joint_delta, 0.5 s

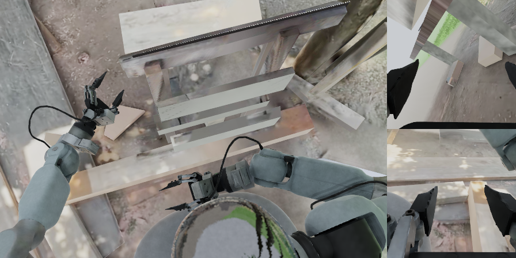R joints -67 38 -13 125 14 0 -31, 205 75 418, 9 95 -29, 99 -6 11, 51. L joints 17 -49 52 -60 5 -36 -21, 618 103 335, 66 -75 -8, -45 -31 -84, 91. Camera 122 25 1492, 22 -8 -97, -36 -93 0

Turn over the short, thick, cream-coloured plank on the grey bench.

R500500500500500500500501 L369483583609829393267501
